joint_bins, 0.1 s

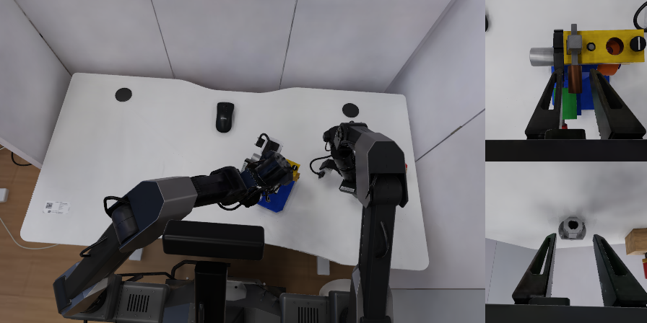R joints 7 140 -99 63 -32 -52, 349 -376 40, -25 -54 -81, 91 -42 0, 38. L joints -59 132 -102 20 27 -26, 347 -84 158, 61 -24 -76, -36 -93 1, 27. Camera 40 -35 947, 37 2 -93, 9 -100 1

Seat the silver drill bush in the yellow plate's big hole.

128 128 128 128 128 128 103 128 127 128 129 128 128 76
